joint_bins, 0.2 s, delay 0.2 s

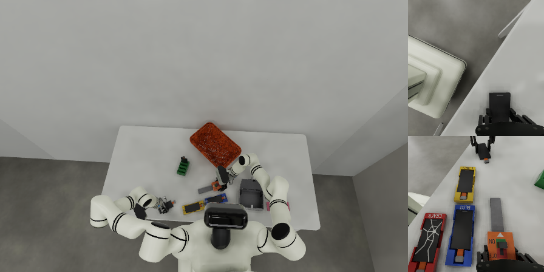R joints 62 111 -120 -36 79 69 -88, 345 -20 17, -12 41 -91, 96 29 0, 48. L joints -23 -63 156 99 -65 -36 -166, 219 290 18, 9 -15 -98, 86 51 0, 39. Camera -90 48 1405, 48 1 -87, 0 -100 -1

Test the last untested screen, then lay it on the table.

128 128 128 128 128 128 128 148 129 128 128 128 128 129 128 218
